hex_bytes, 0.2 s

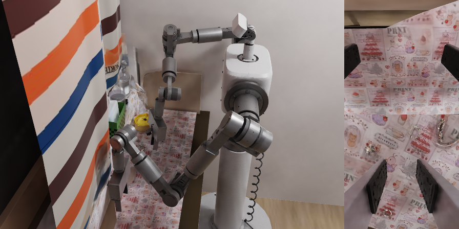R -92 1223 1508, -13 99 -1, -31 -3 95, 32. L -214 1207 1119, -2 100 1, 15 -1 99, 94. Camera 1303, 0 56 83, 100 0 0

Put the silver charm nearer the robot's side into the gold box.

83F6738DA87888274DA80800800800800800800000
